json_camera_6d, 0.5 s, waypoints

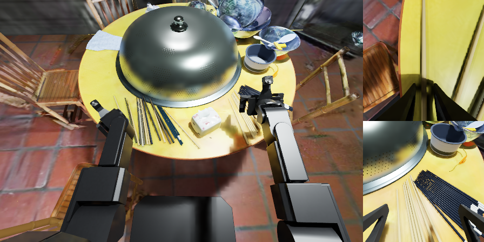R 292 -92 635, 9 -47 88, 99 -4 -13, 99. L -290 20 686, -38 13 92, 67 -65 37, 26. Base. Camera 626, 1 -49 -87
{"right": {"position": [0.292, -0.092, 0.635], "rotation": [-0.097, -0.880, -0.465, 0.991, -0.042, -0.127], "gripper": 0.099}, "left": {"position": [-0.290, 0.020, 0.686], "rotation": [-0.639, -0.751, -0.163, 0.668, -0.648, 0.367], "gripper": 0.026}, "base": [0.000, 0.000, 0.000]}

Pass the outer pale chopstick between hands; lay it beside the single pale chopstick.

{"right": {"position": [0.292, -0.092, 0.635], "rotation": [-0.098, -0.880, -0.465, 0.991, -0.043, -0.127], "gripper": 0.099}, "left": {"position": [-0.290, 0.019, 0.686], "rotation": [-0.641, -0.751, -0.160, 0.668, -0.648, 0.367], "gripper": 0.000}, "base": [0.000, 0.000, 0.000]}
